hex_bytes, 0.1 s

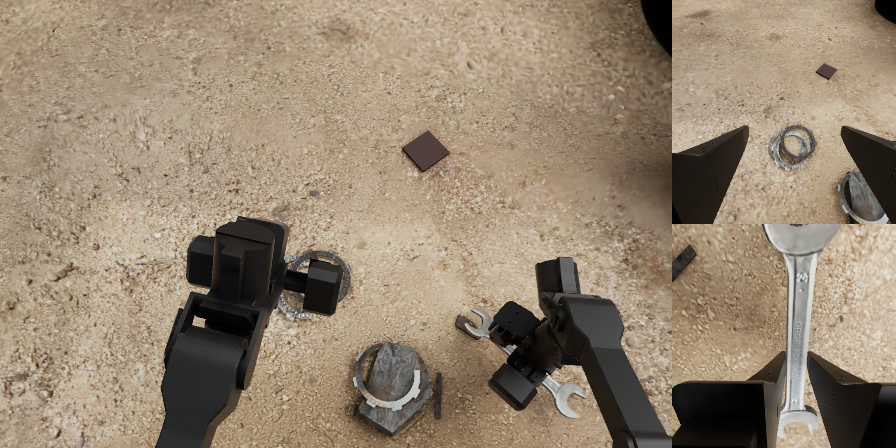R 315 907 186, 2 100 -2, 70 0 71, 16. L -76 665 283, 16 65 74, 97 2 -22, 86. Camera 958, 0 90 44, 100 0 0

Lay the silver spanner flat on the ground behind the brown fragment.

8E39078127F080E80CFFF800800800800800800014
